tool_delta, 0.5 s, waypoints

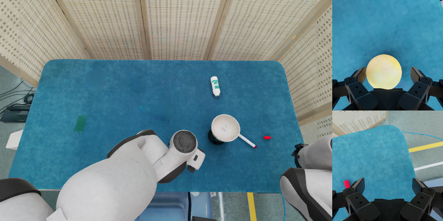R 496 722 47, 25 96 -6, -23 0 -97, 85. L 56 842 100, 0 100 -1, -50 -1 -87, 82. Camera 884, 0 93 36, 100 0 0

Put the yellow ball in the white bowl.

R500499500500500500500 L501493506501499503460
